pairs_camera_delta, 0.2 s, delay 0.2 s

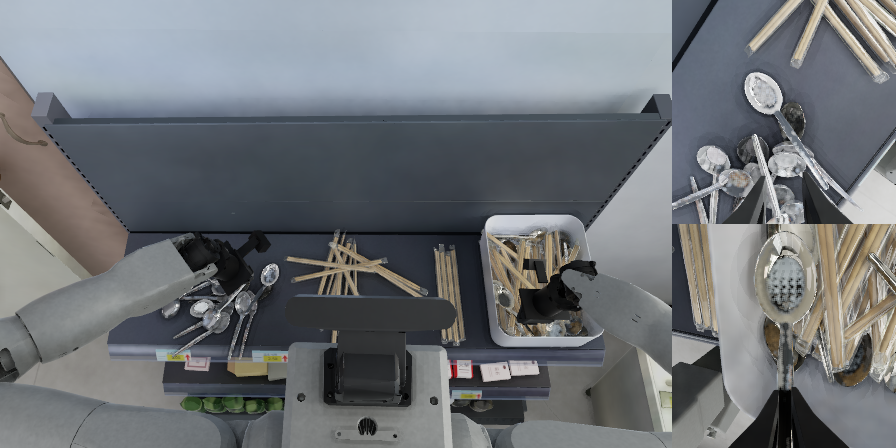R 410 206 1248, -24 46 86, 97 6 24, 8. L -205 117 1284, 29 27 92, 57 72 -39, 23. Camera 1330, -2 -46 -89

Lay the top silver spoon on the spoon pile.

R: position x=+7 y=-29 z=-41 rotation rx=+4.7 ry=-0.1 rz=+0.0 grip=-8 | L: grip=+1
